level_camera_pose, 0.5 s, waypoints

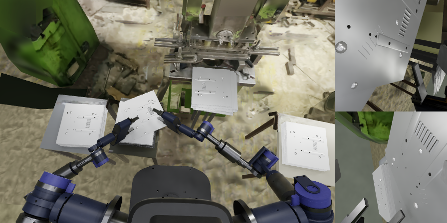R -44 1152 430, -74 38 56, 31 92 -22, 90. L -184 1170 376, 52 62 60, 41 -79 46, 90. Camera 1347, 2 93 36, 100 -2 0
R489788358426538556531592478090 L454793344552562560541421546090

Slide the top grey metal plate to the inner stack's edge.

R488789357426537556529593478050 L454793344550561561540421547050
